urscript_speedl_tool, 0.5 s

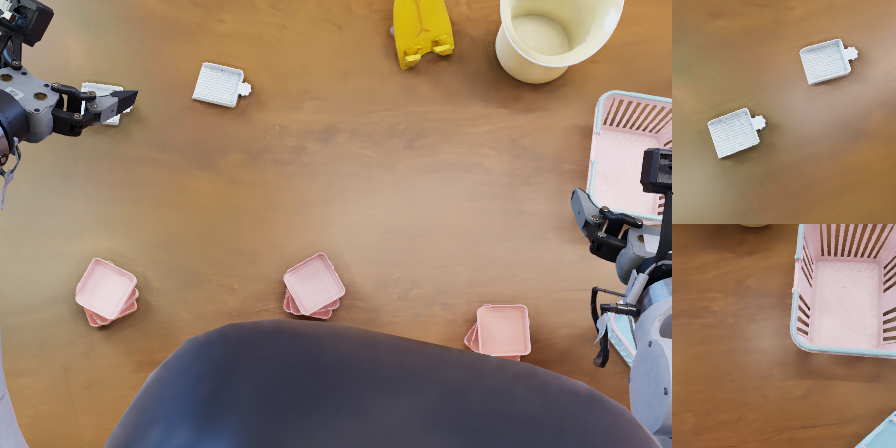R 306 784 219, 5 57 82, 99 4 -9, 121. L -265 768 356, 38 58 72, 88 0 -47, 121. Camera 1010, 0 97 24, 100 0 0

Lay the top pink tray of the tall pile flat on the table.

speedl(in_tool([0.000, 0.000, 0.000, 0.00, 0.00, 0.00]), a=5) # right
rq_move(0) # right
speedl(in_tool([-0.071, 0.148, 0.040, -0.11, -0.39, 0.22]), a=5) # left
rq_move(152) # left
